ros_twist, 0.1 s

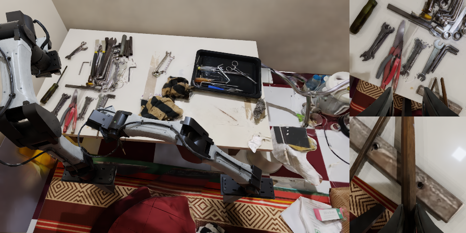R 176 246 49, 35 33 -88, 56 -82 -8, 12. L 292 443 269, 30 12 -95, 39 -92 0, 30. Camera -183 -30 863, 49 2 -87, 8 -100 2

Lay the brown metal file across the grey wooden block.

right_twist: {linear: {x: -0.004, y: 0.002, z: 0.007}, angular: {x: 0.02, y: 0.00, z: 0.00}}
right_gripper: {position: 0.000}
left_twist: {linear: {x: 0.000, y: 0.000, z: 0.000}, angular: {x: 0.00, y: 0.00, z: 0.00}}
left_gripper: {position: 0.031}
